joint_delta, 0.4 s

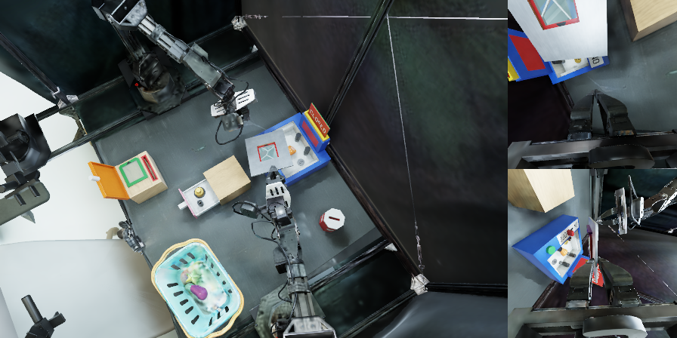R joints -26 -12 49 -17 -16 -84, 176 -69 209, 32 87 -37, -2 40 92, 5. L joints 29 -7 33 9 38 44, 210 151 138, 29 -34 -90, -87 29 -39, 0. Camera -33 -301 1193, 15 26 -95, 86 -50 0

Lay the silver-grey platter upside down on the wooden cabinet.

R591433410579773484495 L480447578529392357530
